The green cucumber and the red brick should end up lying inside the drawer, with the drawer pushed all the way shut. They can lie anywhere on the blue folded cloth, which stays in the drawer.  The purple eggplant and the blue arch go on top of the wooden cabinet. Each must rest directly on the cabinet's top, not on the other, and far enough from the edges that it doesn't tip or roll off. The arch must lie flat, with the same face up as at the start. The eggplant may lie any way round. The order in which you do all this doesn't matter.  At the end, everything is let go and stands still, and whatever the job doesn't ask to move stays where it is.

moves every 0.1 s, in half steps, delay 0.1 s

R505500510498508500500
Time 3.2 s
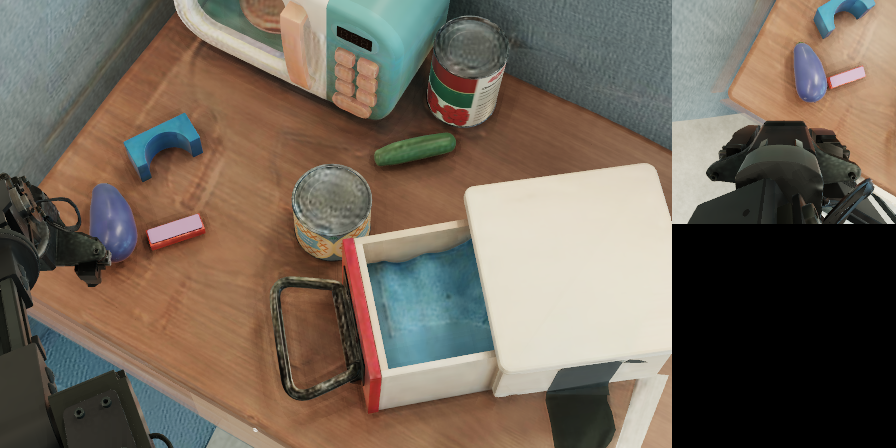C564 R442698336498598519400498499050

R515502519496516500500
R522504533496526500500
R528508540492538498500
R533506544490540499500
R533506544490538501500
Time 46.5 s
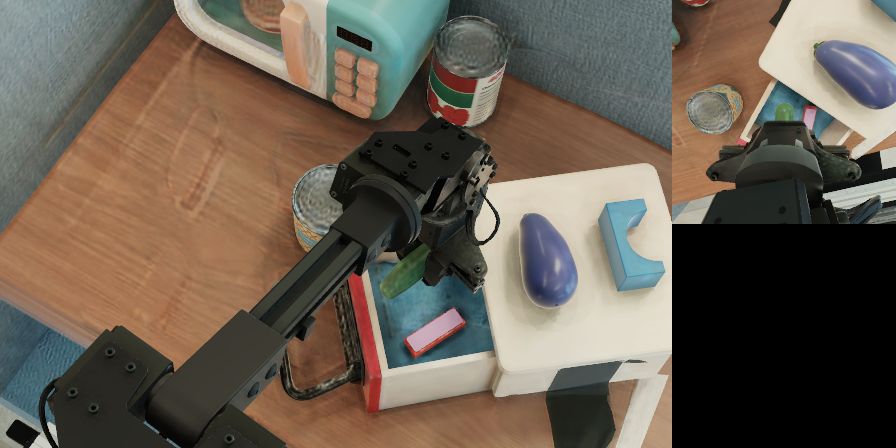C564 R514687333499600501435498576018

R504500492
R506496494
R506494494
R504494496
R504494496
R506494496
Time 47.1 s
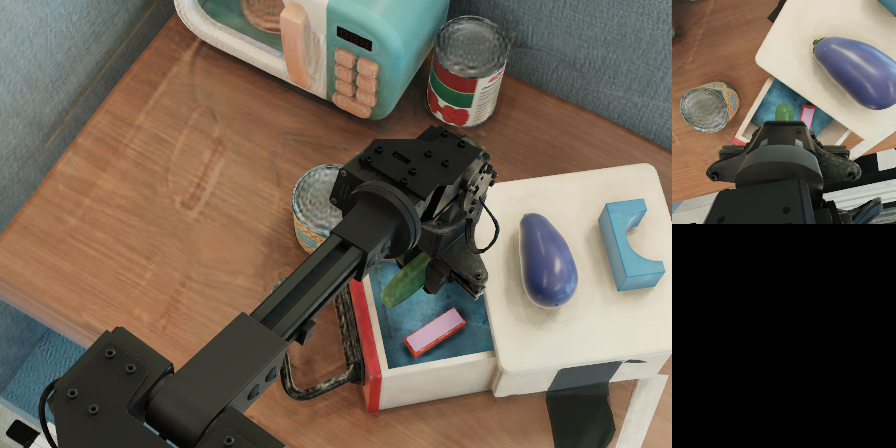C564 R514688333500600501434499575018

R504496496
hold
hold
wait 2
R500514500
R500528500
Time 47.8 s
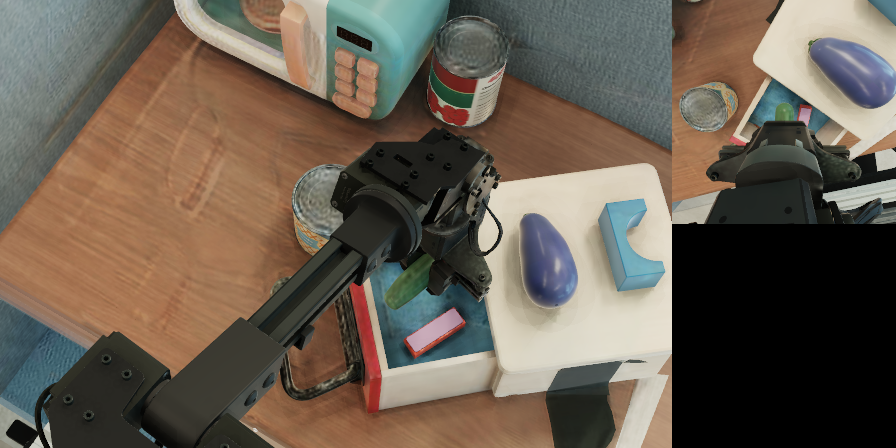C564 R514688332501600503433499575018

R498540498
R498540498
R498540496
R498524498
R498520498
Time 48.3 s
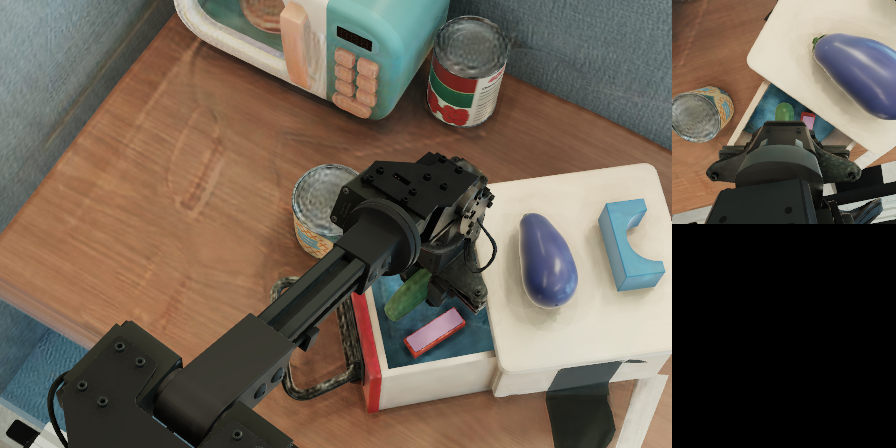C564 R515694332502600504433498575018

R498522498
R498524498
R498524498
R498524498
R498522498
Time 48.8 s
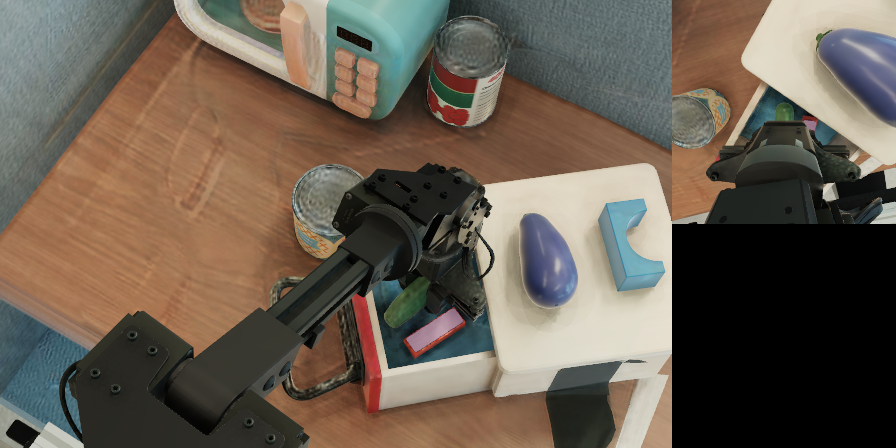C564 R515698332502600504433498575018

R498518498
R498512498
R498508498
R498508498498500500514
R498508500498500500511
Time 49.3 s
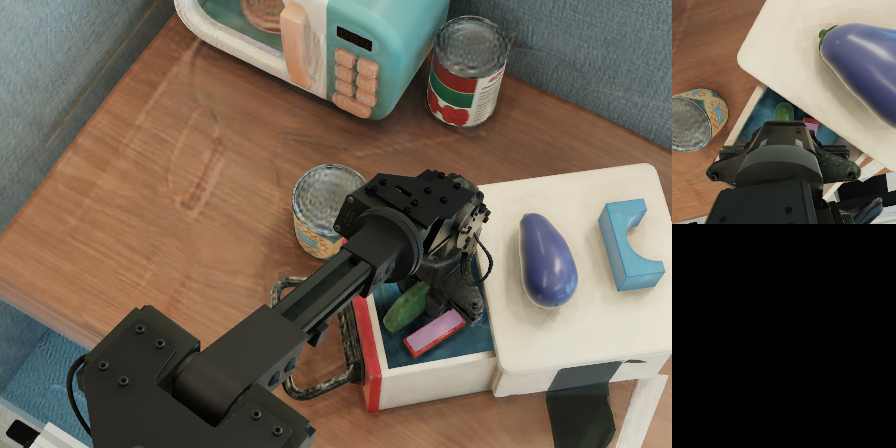C564 R515700332502600503433499574020

R498506500498500502508
R498504500
R498504500
hold
hold
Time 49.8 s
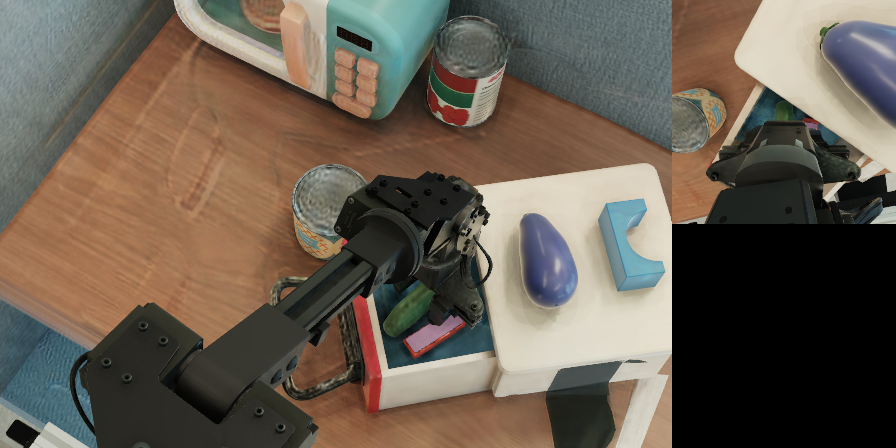C564 R515700332502600503433499574028

R498478500
R496454502
R478426495500510500500
R460406494504518498500
R447426491504522498500
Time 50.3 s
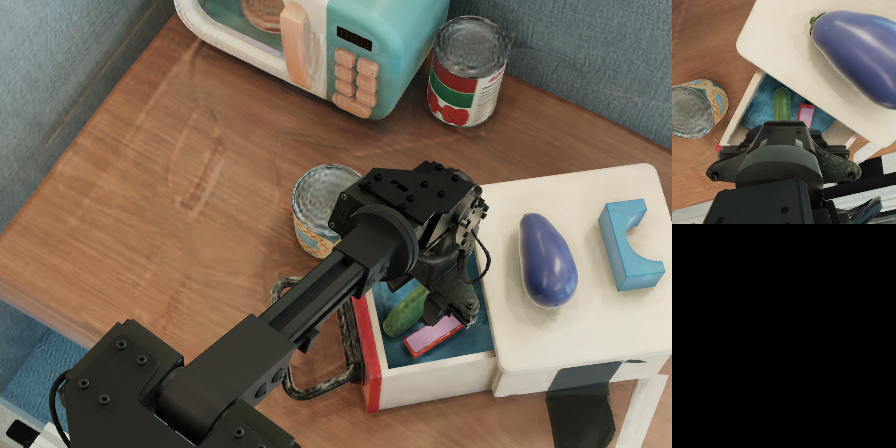C564 R512693330499600500437500577028

R437454490504522498500
R435486484500522498500
R433508482498522500500
R437524486500520500500
R441528488502518498500
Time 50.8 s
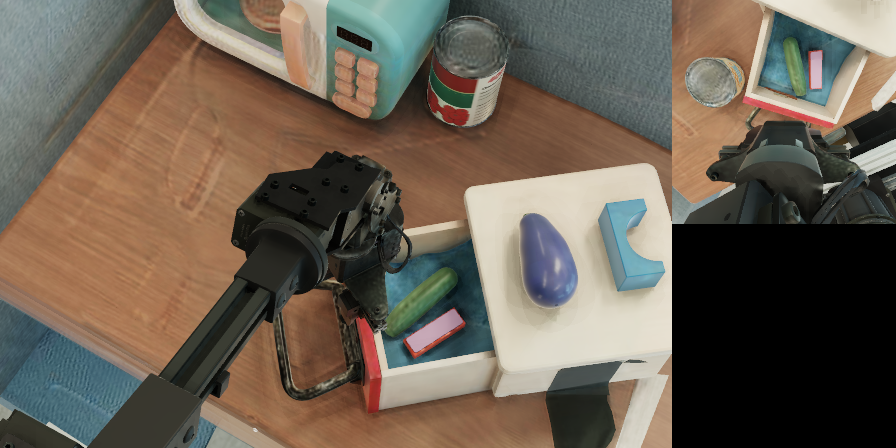C564 R497687327500600500456500590028

R443530487502518498500
R445534487502518498500
R447538489502518498500
R449540491502518500500
R463544492502510500500
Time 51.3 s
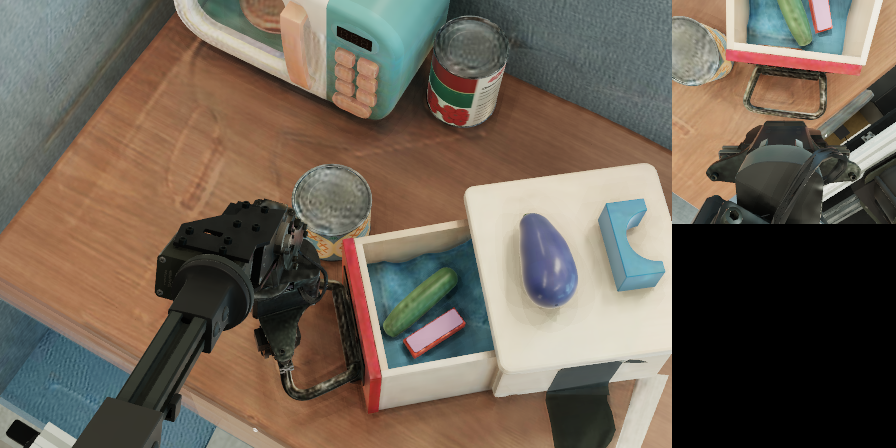C564 R483698324501600502476498597028

R478550493500506500500
R494546494
R508538498
R520520503
R528504506
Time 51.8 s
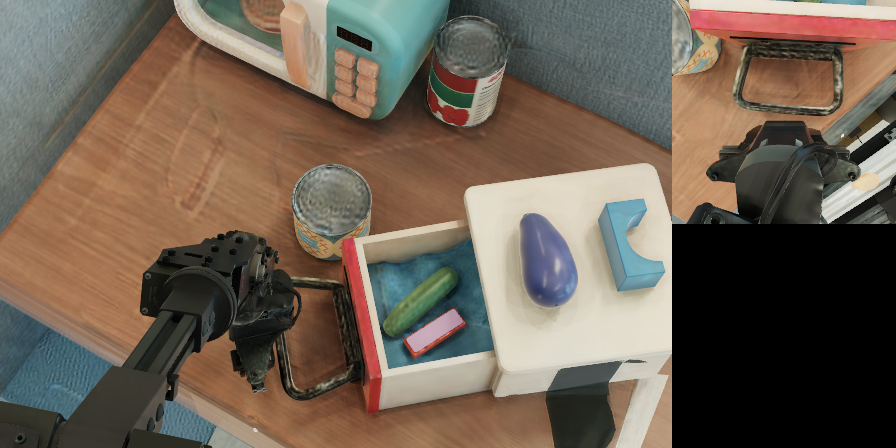C564 R480707324501600502479498598028

R543498507
R552498505
R567496508
R573498508
R568498506
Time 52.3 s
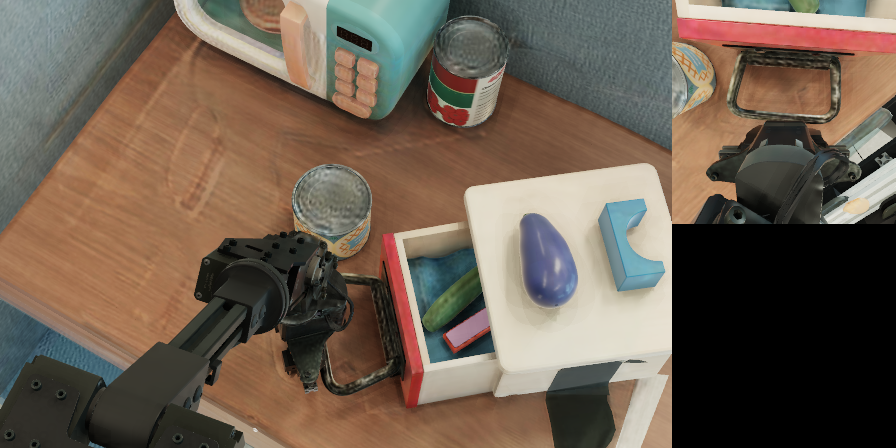C564 R491708324501600501477499597028

R558498504
R546496503
R530496502
R524498501
R526498500
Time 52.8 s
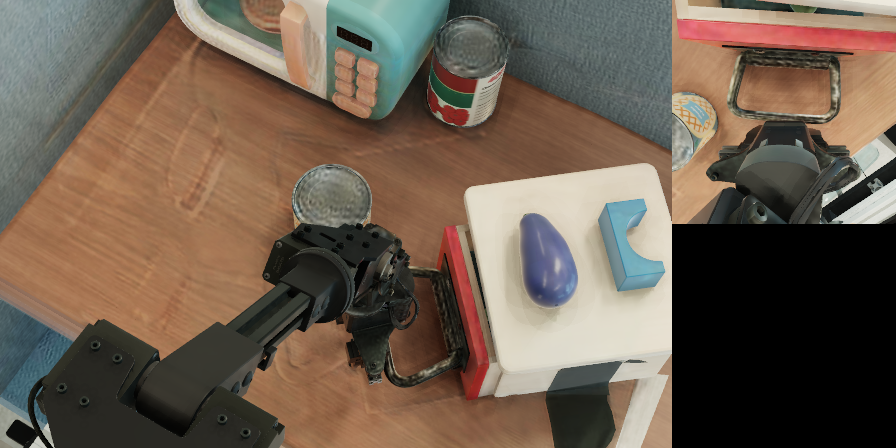C564 R502708326502600501478499598028

R526496500
R524496499
R520496501
R520498501
R520498499
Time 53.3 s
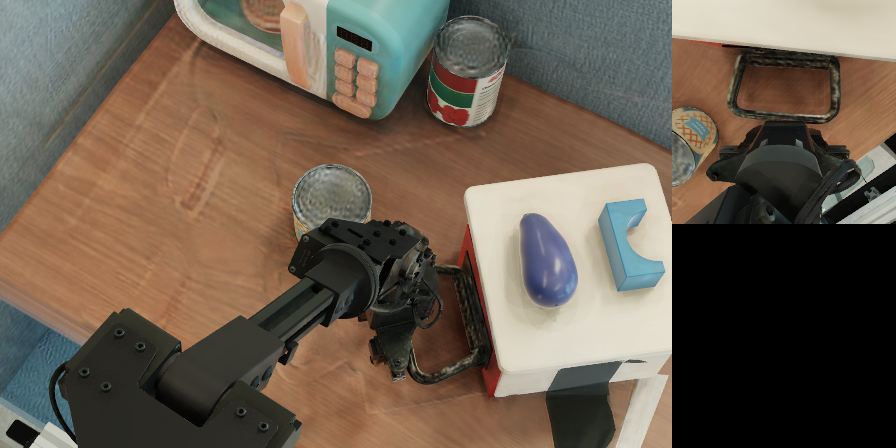C564 R506708327502600502478499598028

R518498499
R514498497
R508498500
R508496498
R508496498
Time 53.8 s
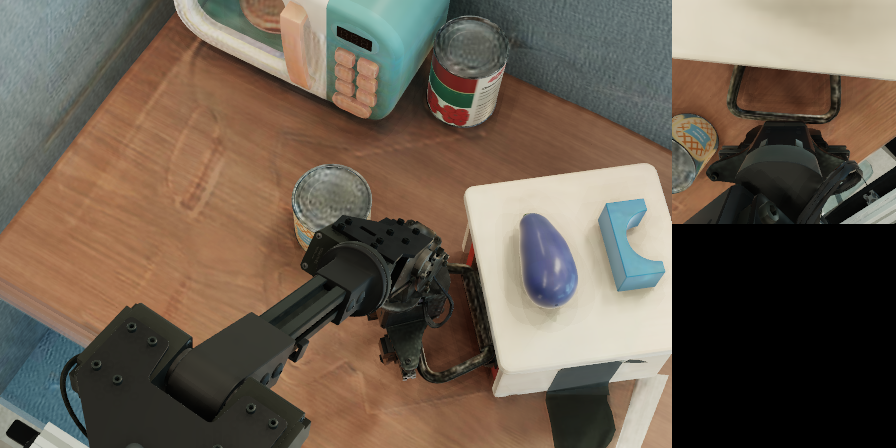C564 R508708327501600501478499598028

R508496498
R508498498
R508496500
R506498500
R506498500
R504498500
R504498500
R504498500
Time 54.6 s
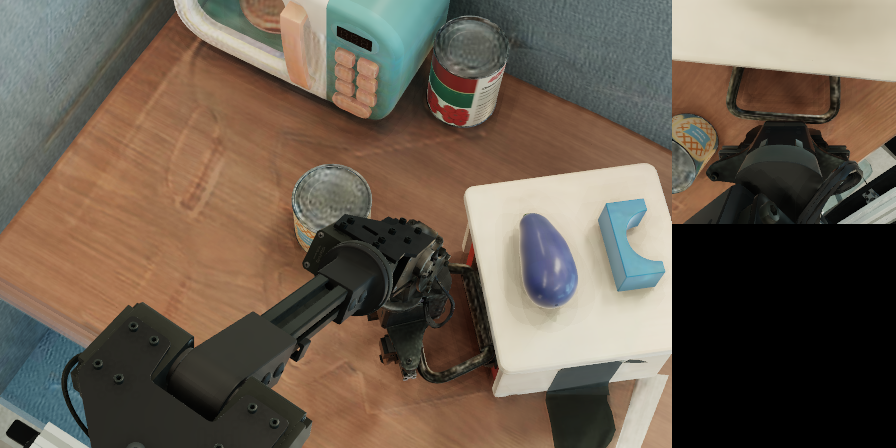C564 R508708327501600501479499598028

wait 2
R480498497
R460496494
R447472493
R438444500
R442414503502496500521
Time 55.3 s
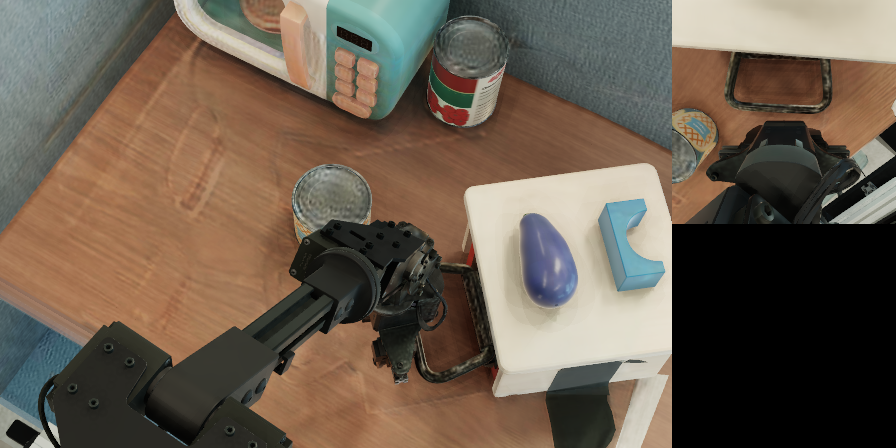C564 R505704325502600502481498598028

R450400503500496500521
R466436504502496500511
R480480507
R482500501
R480502501
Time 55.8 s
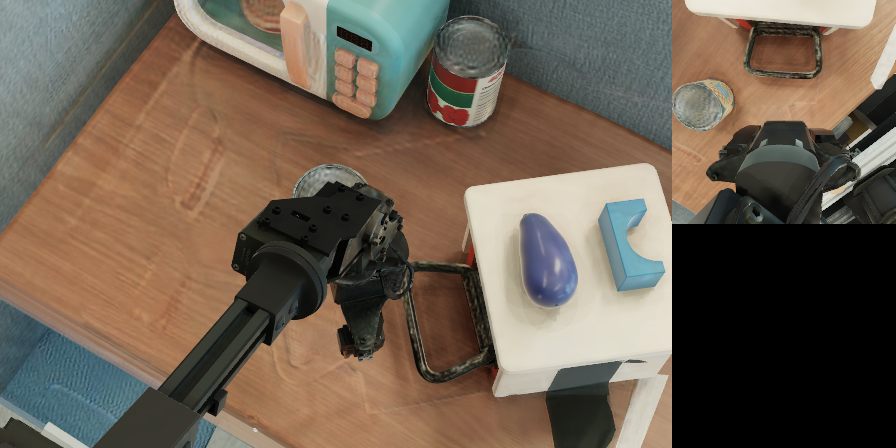C564 R500690325502600502480498598048

R482502501
R482502501
R486502501
R492502500
R494500500
hold
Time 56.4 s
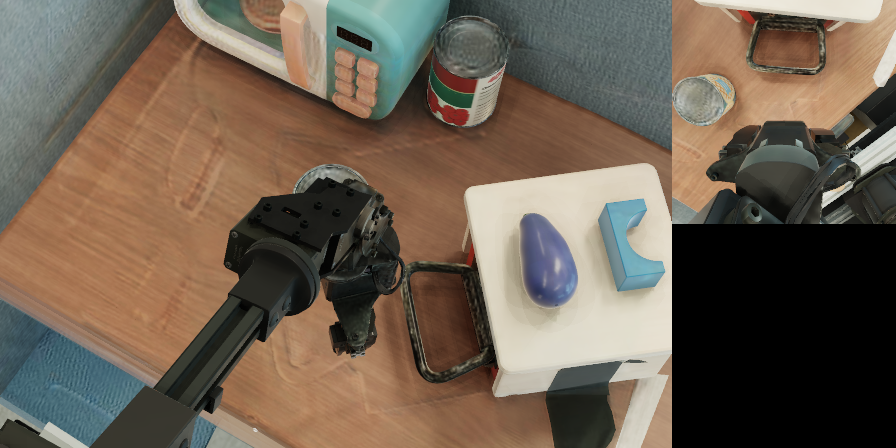C564 R498690325502600502478499598048

hold
hold
hold
hold
hold
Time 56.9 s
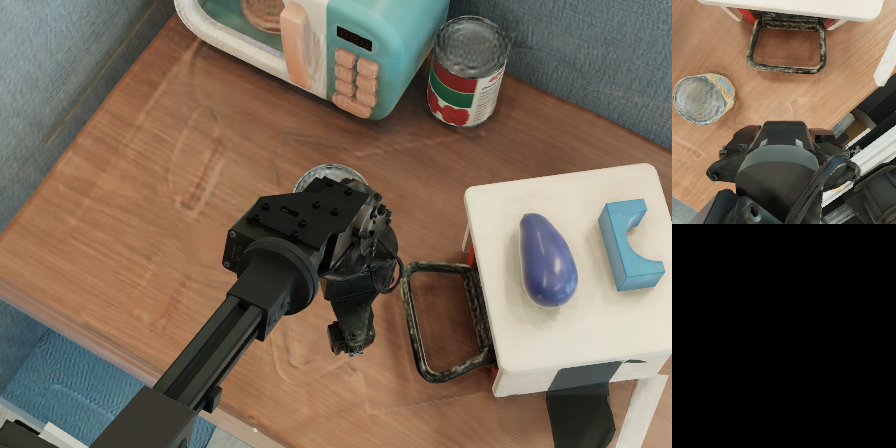C564 R498690325502600502478499598048

hold
hold
hold
hold
hold
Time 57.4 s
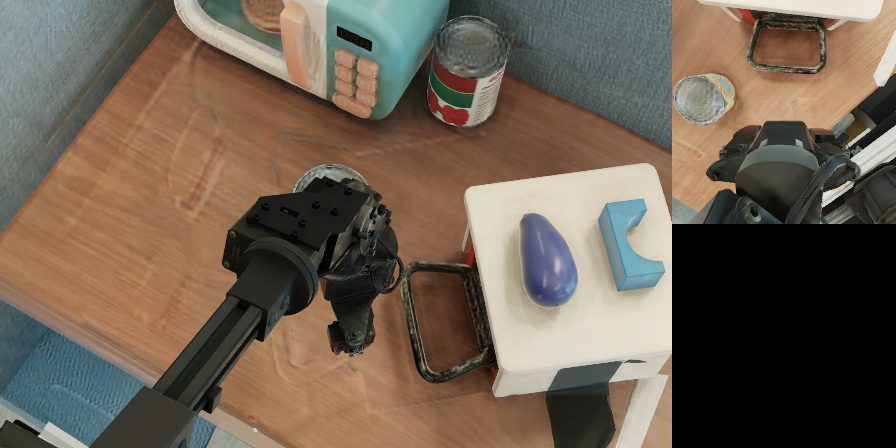C564 R498690325502600502478499598048

hold
hold
hold
hold
hold
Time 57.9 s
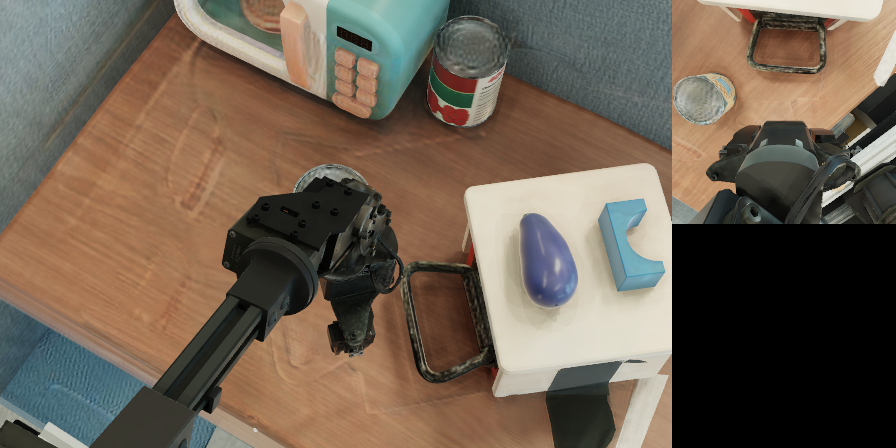C564 R498690325502600502478499598048

done
